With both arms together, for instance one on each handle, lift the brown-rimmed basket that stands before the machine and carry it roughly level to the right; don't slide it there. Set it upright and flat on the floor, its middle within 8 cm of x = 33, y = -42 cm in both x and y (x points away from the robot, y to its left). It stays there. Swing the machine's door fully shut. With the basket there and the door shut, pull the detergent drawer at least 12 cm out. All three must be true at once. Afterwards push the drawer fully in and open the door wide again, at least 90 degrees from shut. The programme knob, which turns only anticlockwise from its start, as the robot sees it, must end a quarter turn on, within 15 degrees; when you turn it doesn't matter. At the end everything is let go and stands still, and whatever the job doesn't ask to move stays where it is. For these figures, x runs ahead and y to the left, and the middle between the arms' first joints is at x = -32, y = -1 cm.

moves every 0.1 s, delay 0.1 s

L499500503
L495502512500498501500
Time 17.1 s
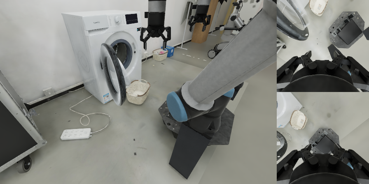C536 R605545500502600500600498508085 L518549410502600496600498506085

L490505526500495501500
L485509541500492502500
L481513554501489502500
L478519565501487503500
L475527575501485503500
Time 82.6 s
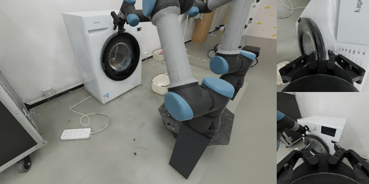C536 R537516563411541522524501597085 L450551542454575548446434552043

L499517499497499499500
L500517499497500499500
L500511500
L500506499
L500504499
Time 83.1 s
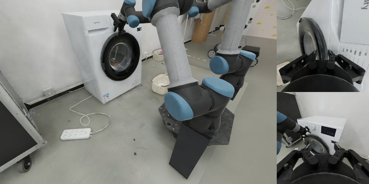C536 R537516563411541522524501597085 L450555542454576546446435554043

L500502500
hold
hold
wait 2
L500505500
L499510500499499499500
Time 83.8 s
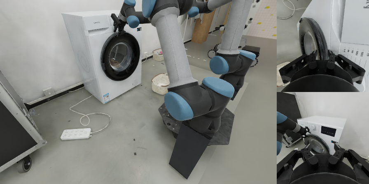C536 R537516563411541522524501597085 L450556542454576545446435554043

L499514500
L499515500
L500512499500501500500
L501508497500502500500
L505505493500506500500
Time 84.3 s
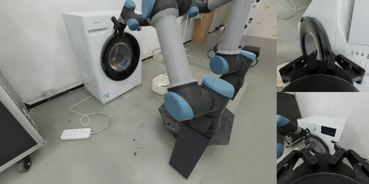C536 R537516563411541522524501597085 L450561542455577545445436554043

L508505488499508499500
L510505486498510499500
L507505490498506499500
L506505489498506499500
L507505487499507499500
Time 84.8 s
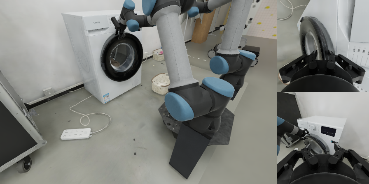C536 R537516563411541522524501597085 L453561538460577550451436560043

L509505484498510499500
L509505484498510499500
L507505486498508499500
L507505485499508499500
L506505485498509499500
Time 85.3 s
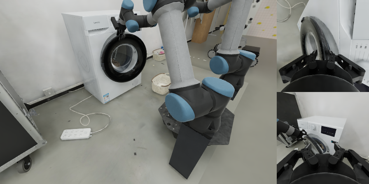C536 R537516563411541522524501597085 L457561532468578554460437567043

L507505483498510499500
L506505482498510499500
L505505484498508499500
L504505485498508499500
L504505484498508499500
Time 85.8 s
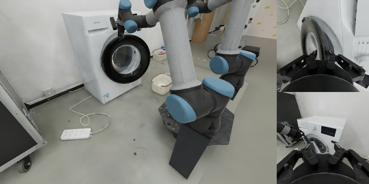C536 R537516563411541522524501597085 L460560526476579557470438573043

L504505481498510499500
L504505481498510499500
L503505484498508499500
L502505484498508499500
L501505482498508500500
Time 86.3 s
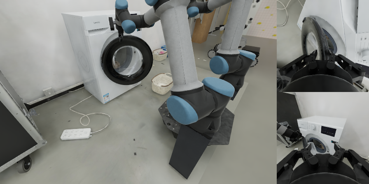C536 R537516563411541522524501597085 L461560519485579559480439577043

L502505480498510500500
L501505480498509499500
L500506483498508499500
L499505483498508499500
L499505482498508500500
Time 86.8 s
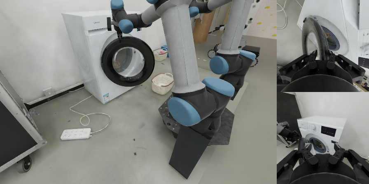C536 R537516563411541522524501597085 L462560513494580560492440579043

L498506480497509499500
L498505480497509500500
L498505483498508499500
L497506483498508500500
L496506483498508499500
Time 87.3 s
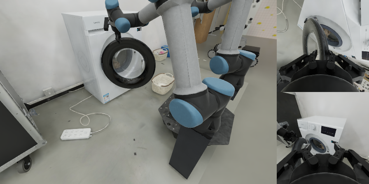C536 R537516563411541522524501597085 L461560506502580559503441580043

L495505481498509500500
L494506480498509499500
L495506483498508500500
L494505483497508500500
L493505483497508500500
